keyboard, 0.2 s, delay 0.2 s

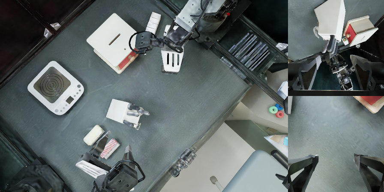R 77 625 206, -11 99 -11, 7 12 99, 61. L -75 532 -53, 25 57 78, -75 -40 53, 61. Camera 746, 0 99 14, 100 0 0

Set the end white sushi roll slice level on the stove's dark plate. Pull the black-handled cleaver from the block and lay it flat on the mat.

R> a1 r2 w15 k2 q8 j1 L> d14 r2 w6 i6 q2
